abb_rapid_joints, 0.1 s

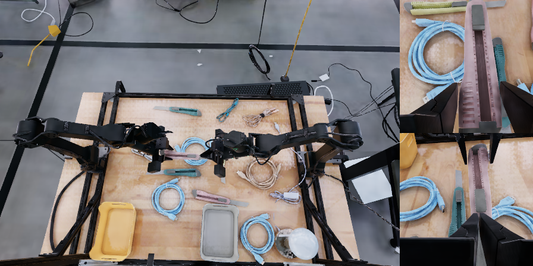R joints -1 92 49 12 -1 2, 14 -5 134, 1 85 -53, 100 -2 -1, 0. L joints 8 72 40 -18 5 6, 25 128 114, -1 -65 -76, -100 0 1, 35. Camera -295 4 1033, 41 1 -91, 2 -100 0
T_ROB_R: MoveAbsJ [-1.3,92.0,48.5,12.2,-1.2,1.8], vmax, fine, tool0;
T_ROB_R: g_MoveTo 0.0;
T_ROB_L: MoveAbsJ [8.2,71.7,39.9,-17.9,4.9,6.3], vmax, fine, tool0;
T_ROB_L: g_MoveTo 35.2;

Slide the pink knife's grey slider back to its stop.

T_ROB_R: MoveAbsJ [-1.5,94.6,49.9,13.5,-1.5,1.8], vmax, fine, tool0;
T_ROB_L: g_MoveTo 0.0;
